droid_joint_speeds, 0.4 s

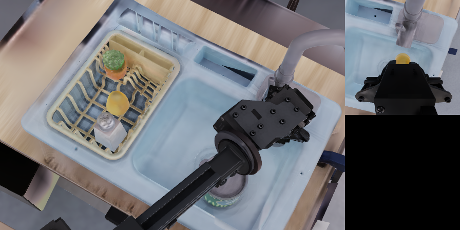R joints -21 9 2 8 70 -35, 349 -104 127, 18 6 -98, 21 -98 -3, 21. Camera 94 -103 740, 34 18 -93, 46 -89 0

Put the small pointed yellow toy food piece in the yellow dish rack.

[0.08, -0.03, -0.01, -0.03, 0.10, -0.07, 1.00]
